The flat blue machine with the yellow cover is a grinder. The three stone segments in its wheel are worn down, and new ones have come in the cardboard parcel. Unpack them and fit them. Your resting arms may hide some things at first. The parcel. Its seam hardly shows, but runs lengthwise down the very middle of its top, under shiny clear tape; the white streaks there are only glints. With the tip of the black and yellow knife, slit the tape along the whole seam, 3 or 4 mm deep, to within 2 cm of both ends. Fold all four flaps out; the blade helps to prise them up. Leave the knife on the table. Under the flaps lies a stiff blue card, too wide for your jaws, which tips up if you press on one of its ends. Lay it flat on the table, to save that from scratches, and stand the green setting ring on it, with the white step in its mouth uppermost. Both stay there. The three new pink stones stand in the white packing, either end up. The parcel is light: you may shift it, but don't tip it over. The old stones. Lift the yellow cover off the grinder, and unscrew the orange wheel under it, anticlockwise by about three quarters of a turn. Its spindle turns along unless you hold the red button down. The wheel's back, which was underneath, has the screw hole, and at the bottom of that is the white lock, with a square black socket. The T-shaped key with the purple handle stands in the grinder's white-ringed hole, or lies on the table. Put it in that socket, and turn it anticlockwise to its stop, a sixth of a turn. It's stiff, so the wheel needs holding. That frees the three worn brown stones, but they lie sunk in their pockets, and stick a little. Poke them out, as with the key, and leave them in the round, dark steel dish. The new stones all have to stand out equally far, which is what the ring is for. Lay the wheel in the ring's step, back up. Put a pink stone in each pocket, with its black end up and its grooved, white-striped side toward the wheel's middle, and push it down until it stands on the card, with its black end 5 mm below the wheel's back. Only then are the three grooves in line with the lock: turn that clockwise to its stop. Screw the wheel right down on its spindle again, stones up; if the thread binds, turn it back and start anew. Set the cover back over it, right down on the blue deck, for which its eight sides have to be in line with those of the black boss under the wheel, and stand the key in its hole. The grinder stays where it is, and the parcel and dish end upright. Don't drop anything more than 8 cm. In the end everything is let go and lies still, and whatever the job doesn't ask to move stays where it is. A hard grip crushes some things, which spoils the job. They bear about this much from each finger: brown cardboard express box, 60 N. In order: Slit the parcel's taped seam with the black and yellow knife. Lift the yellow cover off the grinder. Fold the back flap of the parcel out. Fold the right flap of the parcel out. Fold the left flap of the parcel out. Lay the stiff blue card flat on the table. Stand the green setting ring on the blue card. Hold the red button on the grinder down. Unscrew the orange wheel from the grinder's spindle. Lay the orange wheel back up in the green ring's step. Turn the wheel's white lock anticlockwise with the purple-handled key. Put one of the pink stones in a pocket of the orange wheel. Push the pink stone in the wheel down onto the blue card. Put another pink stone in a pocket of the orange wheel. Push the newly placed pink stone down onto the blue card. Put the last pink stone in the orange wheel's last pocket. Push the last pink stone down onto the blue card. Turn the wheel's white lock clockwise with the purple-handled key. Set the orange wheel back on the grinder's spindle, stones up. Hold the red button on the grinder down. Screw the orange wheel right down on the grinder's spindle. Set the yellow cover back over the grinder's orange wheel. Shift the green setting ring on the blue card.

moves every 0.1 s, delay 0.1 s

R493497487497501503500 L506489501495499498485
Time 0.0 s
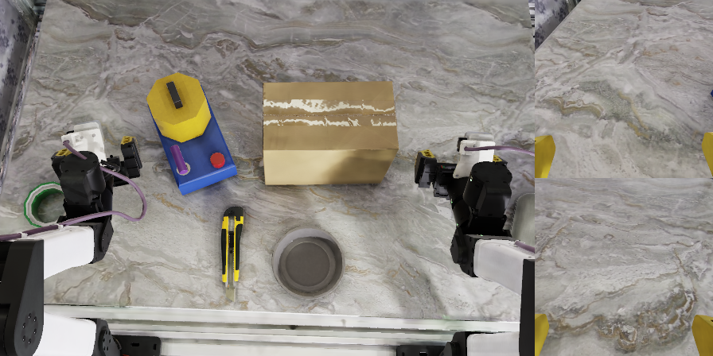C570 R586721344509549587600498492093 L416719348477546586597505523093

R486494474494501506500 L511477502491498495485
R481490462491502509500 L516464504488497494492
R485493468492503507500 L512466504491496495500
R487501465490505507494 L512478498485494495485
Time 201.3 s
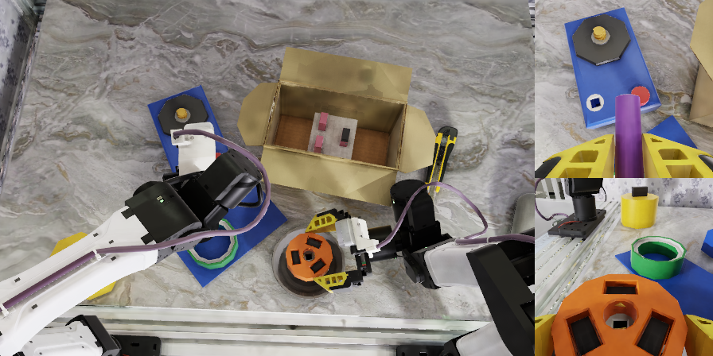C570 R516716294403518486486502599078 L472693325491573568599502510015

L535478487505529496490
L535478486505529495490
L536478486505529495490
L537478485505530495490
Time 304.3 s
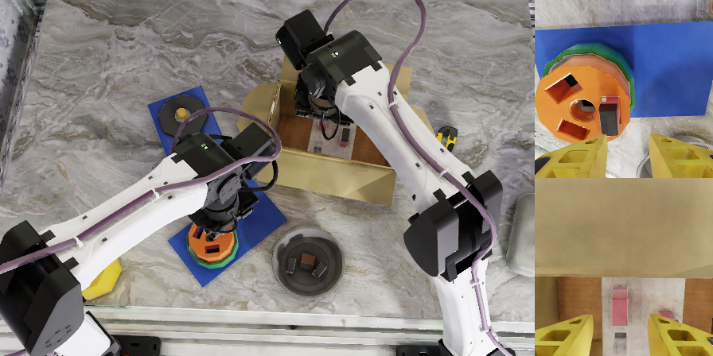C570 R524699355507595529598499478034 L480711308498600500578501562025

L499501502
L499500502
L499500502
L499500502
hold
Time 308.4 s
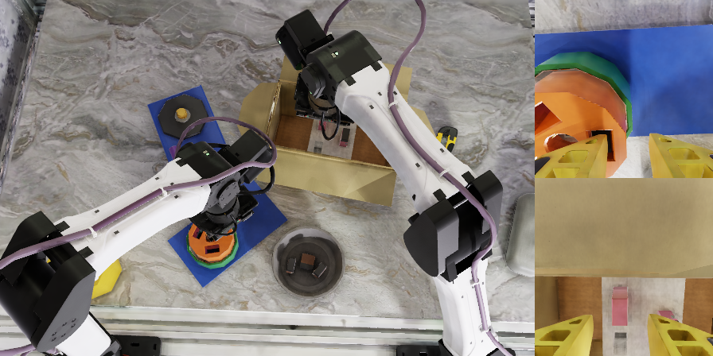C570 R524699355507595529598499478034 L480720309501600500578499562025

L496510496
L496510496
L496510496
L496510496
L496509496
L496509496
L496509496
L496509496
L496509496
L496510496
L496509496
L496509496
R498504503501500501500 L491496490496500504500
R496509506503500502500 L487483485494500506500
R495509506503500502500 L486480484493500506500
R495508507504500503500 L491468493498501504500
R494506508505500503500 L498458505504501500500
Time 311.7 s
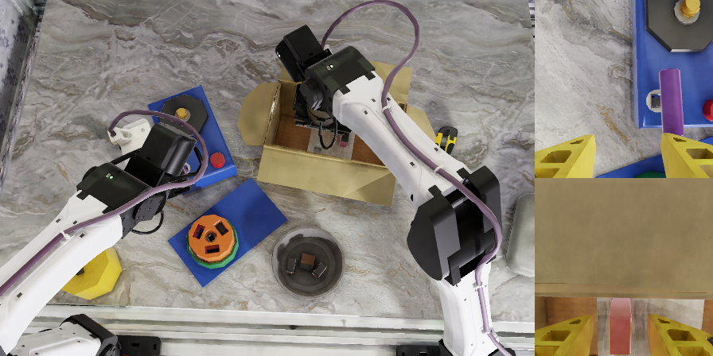C570 R523707354507596529598499479034 L450704327485586550592493540040

L488483511512501503500
L488483511512500503500
L490482510511500502500
L493482510510499501500
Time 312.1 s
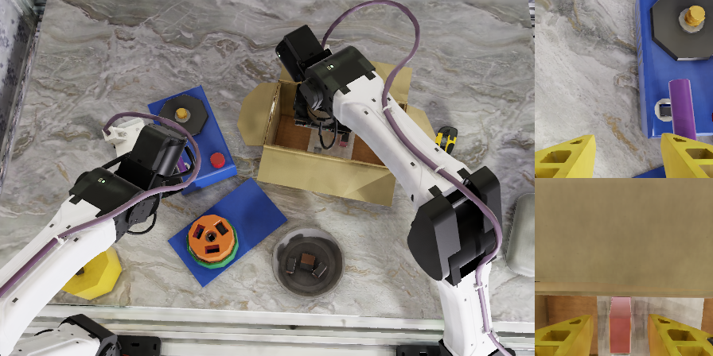C570 R523706354507596529598500479034 L447704328484584552593494537040

L495482509510499501500
L496483507509499501500
L496483507509499501500
L496483506509499500500
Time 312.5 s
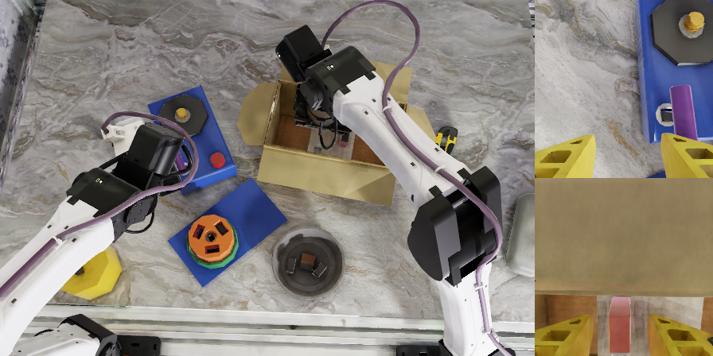C570 R523706354507596529598500479034 L447703329484583554593494537040

L497485506507499500500
L498491504505499500500
L499497503
hold
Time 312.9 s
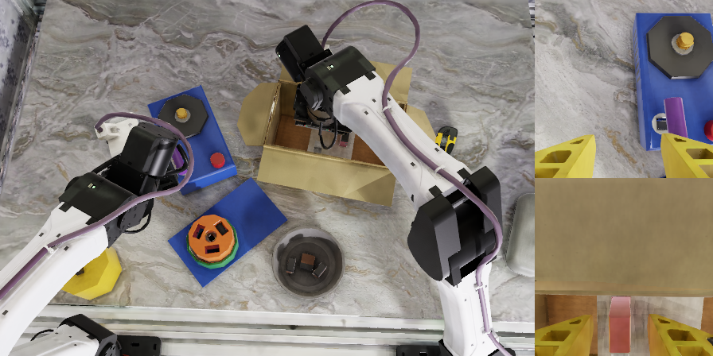C570 R523706354507596529598500479034 L446700330484579559593491537040

hold
hold
R500500500500500500466
R500500500500500500466
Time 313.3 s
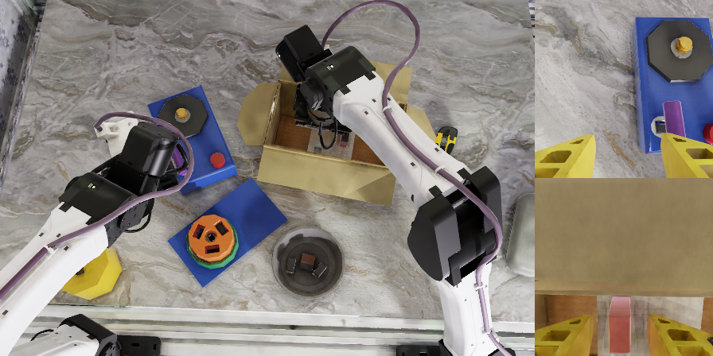C570 R523706354507596529598500479024 L446699331483578560592491537040

R500500500500500500487
R500500500500500500488
R500500500500500500488
R500500500500500500488
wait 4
R502495497499500499490 L505494498498504494500
R504490493497500498490 L510488498497508488500
R504484493497500498490 L516481498497512482500
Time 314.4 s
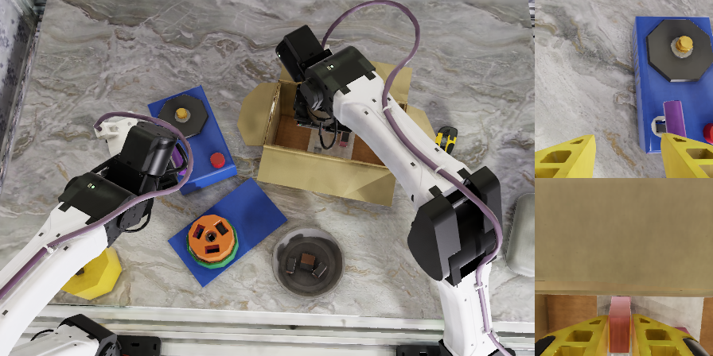C570 R523706354507596529598499479013 L446699331485579559593490537040

R504478495498500498490 L522475498497515479500
R501476499500500499490 L527471499497518477506
R499477502501500500490 L529471498497519476506
R500486502 L530471496497519476505
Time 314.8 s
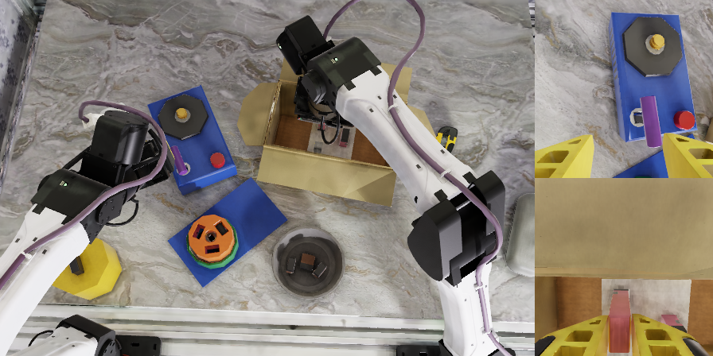C570 R523700354506595530598501479013 L448694332505581558592474529044

R501495501 L532471495497520475500
R504489496499500498490 L531470495498519476500
R505477494500500499490 L530470495498519477500
R505470494502500500490 L527474494498517480500
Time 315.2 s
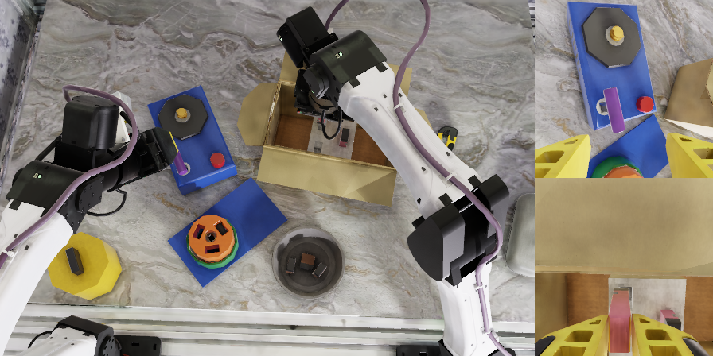C570 R523695355504595532598503479013 L453688332528579554588456518047

R501461499506500503490 L526476495498516482500
R500457502509501504490 L525479495497515482500
R497450506512501506490 L524479497497515482500
R492452504513500512490 L525476497497516480506
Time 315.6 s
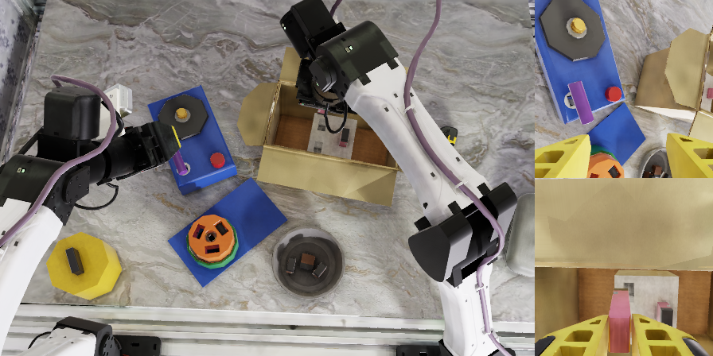C570 R522686356501593537597507479013 L457682331545574550582443510047

R489458501513500517490 L527472497497518477506
R484469496512499523490 L529469497497519475505
R478477497511499527490 L529468496498520474500
R473483499510499530490 L529467495498521474500
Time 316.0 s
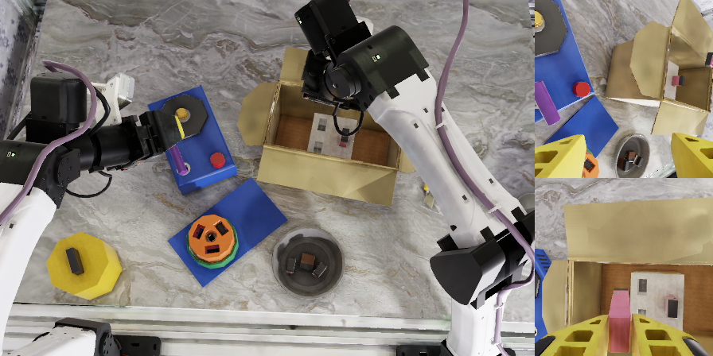C570 R521676352489588546596522481013 L462677333563565542571430502053

R469483503511499532490 L529465494498521473500
R469482504511499533490 L529463495499521473500
R470478504511499534490 L528463494499520472500
R470472504512499535490 L526463493498520472500
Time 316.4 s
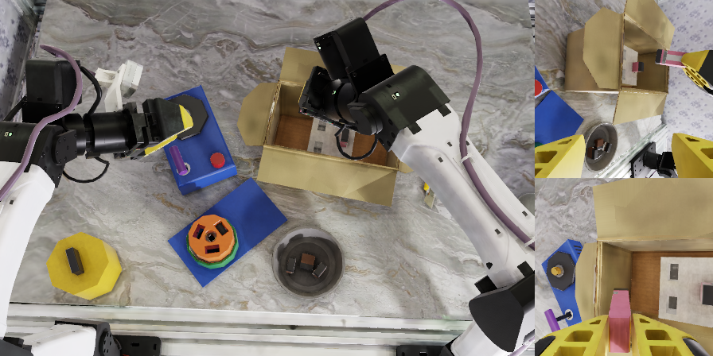C570 R516676347469581550588544483013 L468670333580551531555417495054

R471469504512499535490 L525462494498520472500
R472468504513498535490 L518466496499516478500
R472467503513498535490 L513473497500511484500
R473466502513498535490 L508479497501508489500
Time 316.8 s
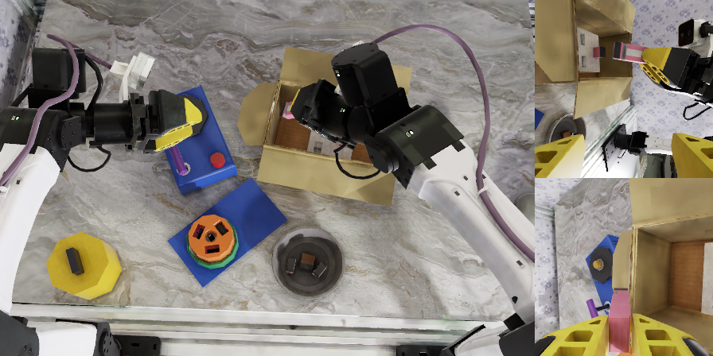C570 R511675343449567554573567487013 L473665332592536518538408492054

R473463501513498536490 L506483497501506491500
R473460499514497537490 L505485498500505492500
R472458497514497537490 L505486499500504493500
R473456495514496537490 L504488500500504494500
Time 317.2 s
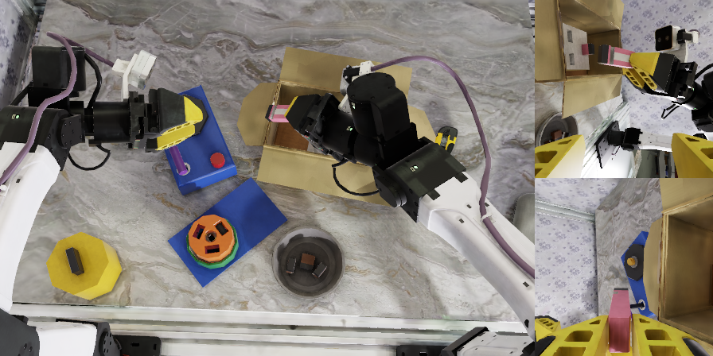C570 R507674341434548558553584490013 L474663331594532515533406490054

R473454492515496537490 L503491500500503496500
R474453488515495537490 L502496499499502497500
R477452487515495538490 L501499498
R479450486516495538490
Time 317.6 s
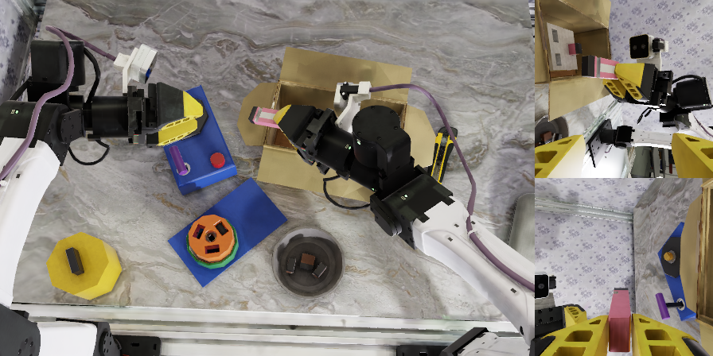C570 R501673338424525560528596496013 L475660331595527513529405489054

R481451485516496538490
R481457485514496537490 L500502500
R483465485512497536490 L500502500
R490471492510499528490 L500502500
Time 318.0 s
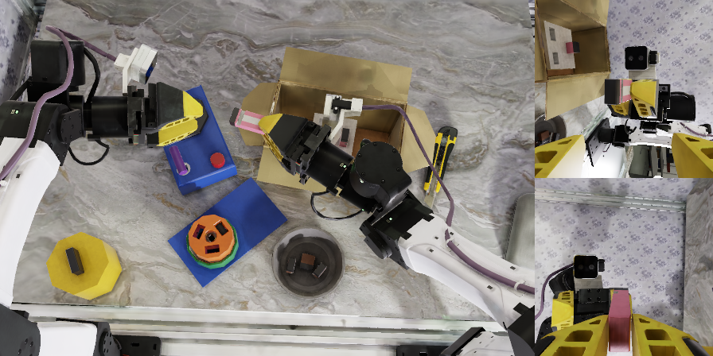C570 R494666332418496557499600506013 L475660331596527512528405489054

R495476497507501522490 L500502500
R498479500506502518490 L500502500
R497487500504502514490 L500502500
R496497500501502511490 L500502500
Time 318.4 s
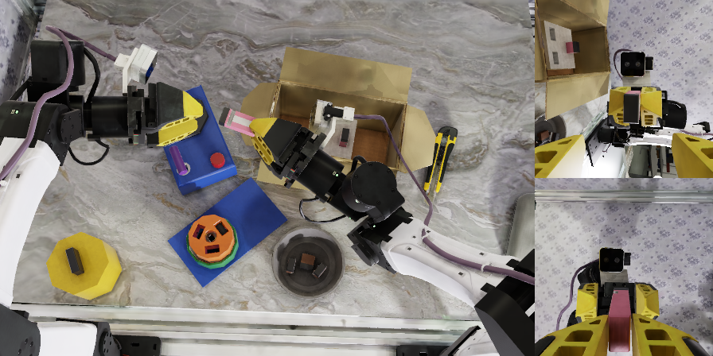C570 R492663330419480555483598510013 L475660331596527512528405490054

R496501501500502509490 L500502500
R496501502500502509490 L500502500
R495502502500502509490 L500502500
R496501502501501508490 L500502500
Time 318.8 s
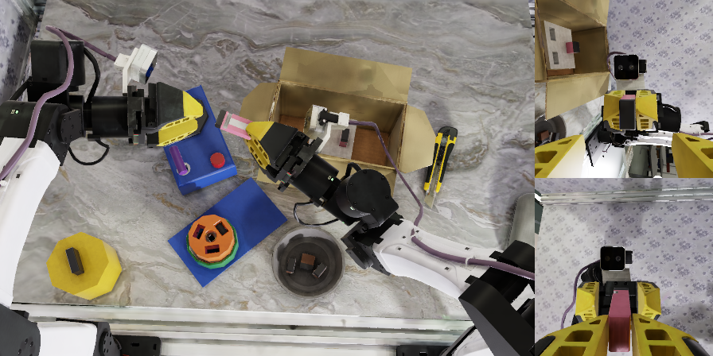C570 R490664330420477556478597508013 L475660331596527512528405490054

R498499501501501506490 L500502500
R500496502502502506490 L500502500
R500495502502502505490 L500502500
R500495502502502505490 L500502500
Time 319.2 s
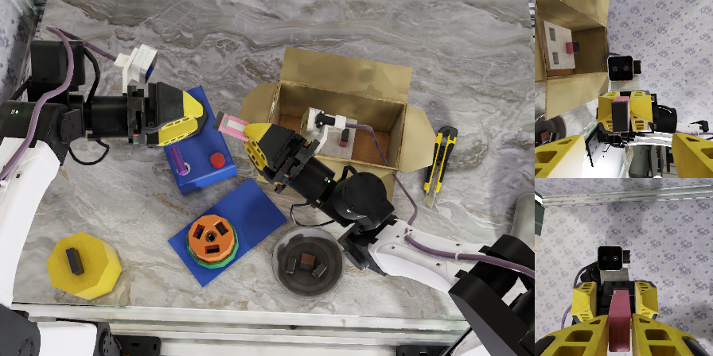C570 R490665330421476556476597507013 L475659331596527512528405490054

R499497502502501504490
R499497501502501504490
R499496501502501503490
R500494500502501503490
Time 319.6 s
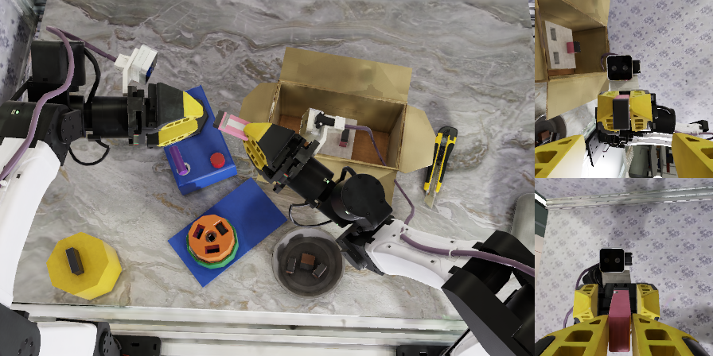C570 R490666330422474557474596508013 L475660331596527513528405490054

R500494500
R500496500
hold
hold
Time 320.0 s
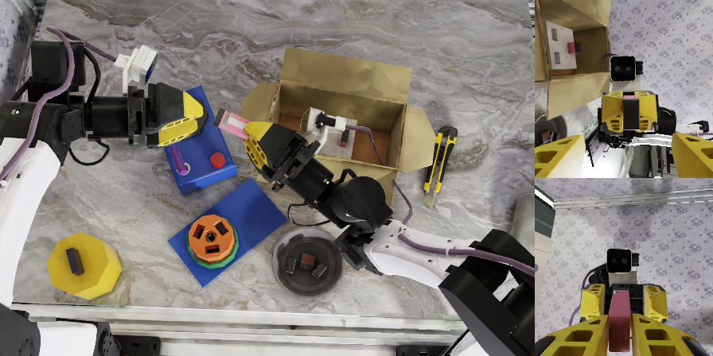C570 R490664330423471557472595510013 L475660331595527513528405490054

hold
L506499502500507503500
L511499505499514505500
L510498505499513505500
L512501495499510503500
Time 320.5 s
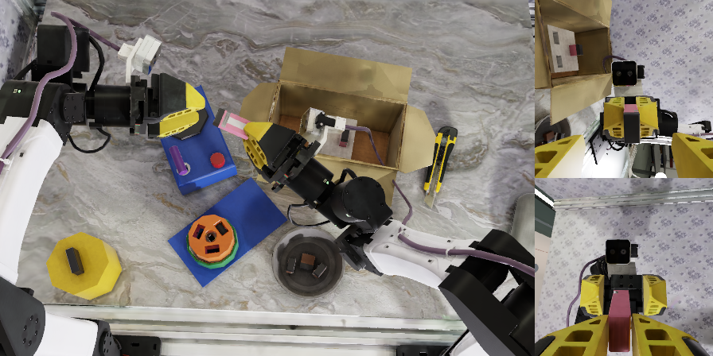C570 R490664330423471557472595510013 L476660336595529508530406487054

L513502484498506501500
L511498487499504500500
L510499490
L509497493
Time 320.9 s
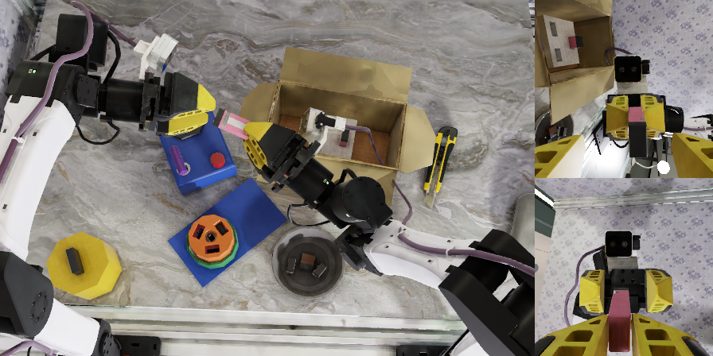C570 R490664330423471557472595510013 L479662335595531502531406488054

L510496494
L511494494
L511492494
L510491494503501500500
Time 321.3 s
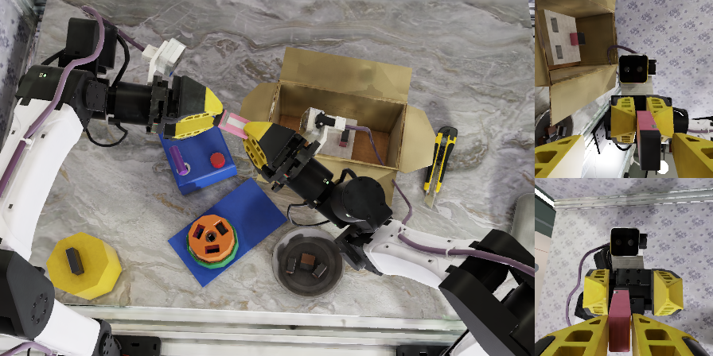C570 R490664330423471557471595510013 L481664334595532501532406490054

L508490495503501500500
L505489495503501499500
L503489495503501499500
R500502501 L503489494503501499500
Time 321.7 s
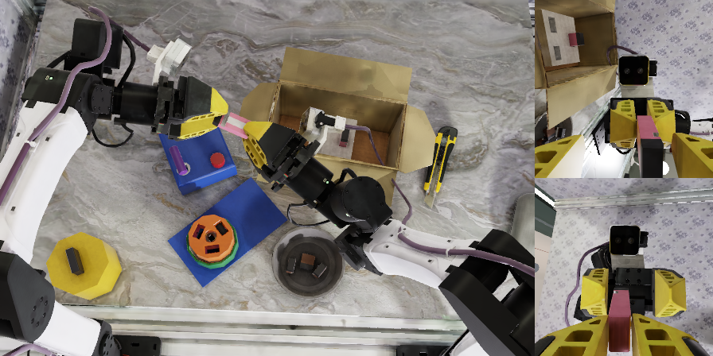C570 R490664330423471557471595510013 L483664334595532501532406489054

L503490494503501499500
L503490494503501499500
L502491494
L502494495
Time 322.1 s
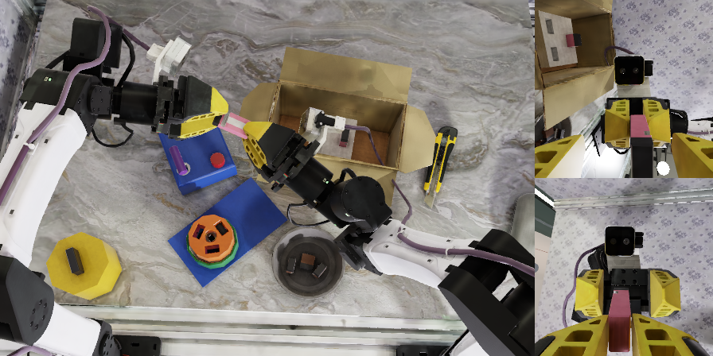C570 R490664330423471557471595510013 L483663334595532501532406488054

L501498498
hold
hold
L500501500499500500460
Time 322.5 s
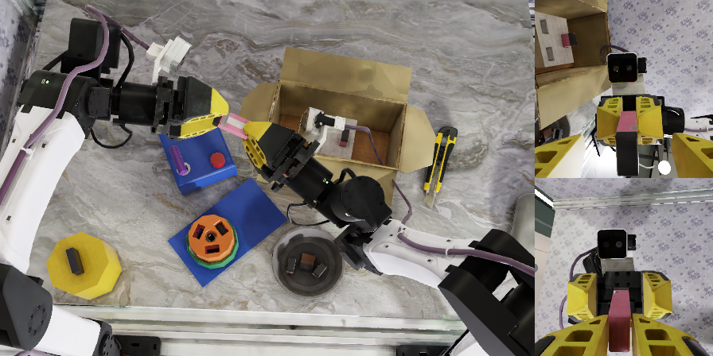C570 R490664330423471557472595510013 L483662333595532501531406486054

L500501500499500500460
L500501500499500500464
L500501500499500500484
L500500500500500500487
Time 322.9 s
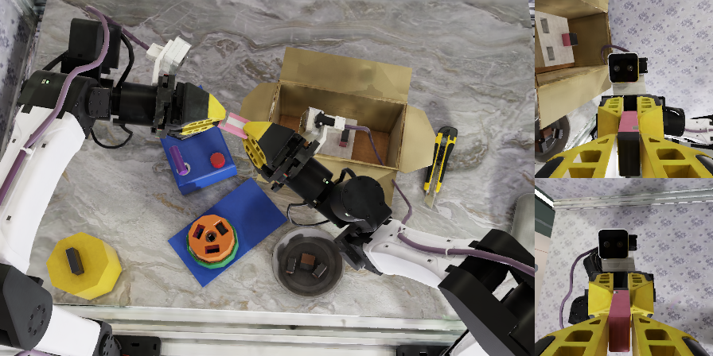C570 R490664330423471557472595510013 L483662333595532501532406487013

L500500500500500500487
L500500500500500500487
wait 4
R500500500500500500514
hold
hold
R500500500500500500488
